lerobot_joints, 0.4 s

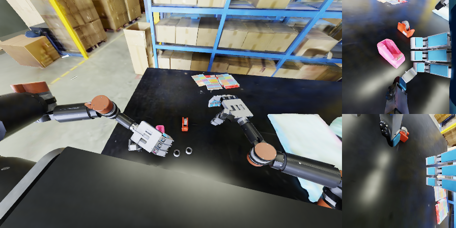R joints 147 -71 -4 88 -44 -54 -67, 573 -152 121, 5 18 -98, -98 19 -1, 99, tips -100 -46 146, -136 -163 144, -109 -182 141, -80 -198 138. L joints -148 -60 -10 100 50 42 105, 359 158 45, 50 -2 -87, 10 -99 8, 28, tips -100 65 136, -98 114 135, -64 117 125, -36 127 116. Torso joints 469. Base. Head 12 52. Camera 129 13 650, 60 14 -78, 21 -98 -1
{"right_j1.pos": 146.6, "right_j2.pos": -71.0, "right_j3.pos": -3.6, "right_j4.pos": 88.4, "right_j5.pos": -43.8, "right_j6.pos": -53.7, "right_j7.pos": -67.4, "right_grip.pos": 70, "right_thumb_x.pos": -100.1, "right_thumb_y.pos": -46.2, "right_thumb_z.pos": 145.9, "right_index_x.pos": -135.7, "right_index_y.pos": -163.2, "right_index_z.pos": 143.6, "right_middle_x.pos": -108.8, "right_middle_y.pos": -182.0, "right_middle_z.pos": 140.8, "right_ring_x.pos": -80.1, "right_ring_y.pos": -198.3, "right_ring_z.pos": 138.4, "left_j1.pos": -147.9, "left_j2.pos": -59.8, "left_j3.pos": -10.2, "left_j4.pos": 100.2, "left_j5.pos": 50.0, "left_j6.pos": 42.0, "left_j7.pos": 105.4, "left_grip.pos": 19, "left_thumb_x.pos": -99.7, "left_thumb_y.pos": 64.5, "left_thumb_z.pos": 136.0, "left_index_x.pos": -98.5, "left_index_y.pos": 114.2, "left_index_z.pos": 134.7, "left_middle_x.pos": -64.4, "left_middle_y.pos": 116.6, "left_middle_z.pos": 124.8, "left_ring_x.pos": -36.1, "left_ring_y.pos": 127.2, "left_ring_z.pos": 116.1, "t1.pos": 468.9, "forward.pos": 0.0, "left.pos": 0.0, "turn_left.pos": 0.0, "pan.pos": 11.5, "tilt.pos": 51.7}

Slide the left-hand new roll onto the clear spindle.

{"right_j1.pos": 146.6, "right_j2.pos": -71.0, "right_j3.pos": -3.6, "right_j4.pos": 88.4, "right_j5.pos": -43.8, "right_j6.pos": -53.7, "right_j7.pos": -67.5, "right_grip.pos": 71, "right_thumb_x.pos": -100.0, "right_thumb_y.pos": -46.5, "right_thumb_z.pos": 145.7, "right_index_x.pos": -135.4, "right_index_y.pos": -162.8, "right_index_z.pos": 143.7, "right_middle_x.pos": -108.3, "right_middle_y.pos": -181.4, "right_middle_z.pos": 140.9, "right_ring_x.pos": -79.9, "right_ring_y.pos": -197.9, "right_ring_z.pos": 138.5, "left_j1.pos": -146.9, "left_j2.pos": -49.8, "left_j3.pos": -6.7, "left_j4.pos": 111.0, "left_j5.pos": 50.0, "left_j6.pos": 34.4, "left_j7.pos": 105.9, "left_grip.pos": 18, "left_thumb_x.pos": -100.0, "left_thumb_y.pos": 64.0, "left_thumb_z.pos": 136.3, "left_index_x.pos": -98.6, "left_index_y.pos": 114.5, "left_index_z.pos": 134.8, "left_middle_x.pos": -64.4, "left_middle_y.pos": 116.6, "left_middle_z.pos": 124.8, "left_ring_x.pos": -36.1, "left_ring_y.pos": 127.3, "left_ring_z.pos": 116.2, "t1.pos": 468.9, "forward.pos": 0.0, "left.pos": 0.0, "turn_left.pos": 0.1, "pan.pos": 11.6, "tilt.pos": 51.6}
